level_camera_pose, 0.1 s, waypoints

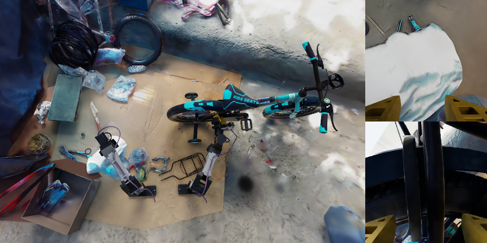R 341 1361 484, 9 -5 99, 65 76 -2, 57. L -389 1486 309, -21 93 30, 83 0 56, 37. Camera 1699, 6 95 31, 100 -7 0
R585840371509495599565576498057 L403871327479593530583500556037

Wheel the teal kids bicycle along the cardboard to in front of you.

R587838374510493599566575499057 L403872327479593530583500556036
